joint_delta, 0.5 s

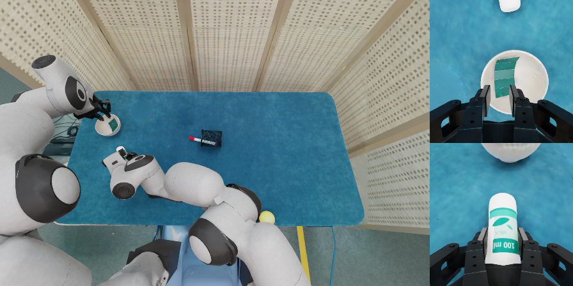R joints 35 70 33 -69 -104 155 40, 452 474 23, 52 48 -71, 68 -73 0, 34. L joints 27 34 1 -94 0 127 129, 606 567 138, -1 0 -100, -56 83 0, 24. Camera 249 7 894, 36 4 -93, 13 -99 1

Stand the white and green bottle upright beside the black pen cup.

R454429525420581496416466 L500500500500500500500499
